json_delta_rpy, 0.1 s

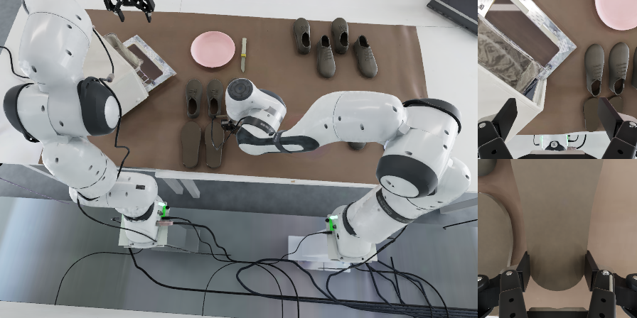R 291 43 78, 11 0 -99, 10 -100 1, 56. L 555 409 332, -8 -3 -100, 0 -100 3, 88. Camera -180 20 1085, 33 2 -94, 6 -100 0

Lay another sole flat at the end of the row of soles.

{"right": {"position": {"x": -12.9, "y": 2.8, "z": -0.4}, "rotation": {"roll": 0.0, "pitch": 0.3, "yaw": -0.2}, "grip": 0.19}}
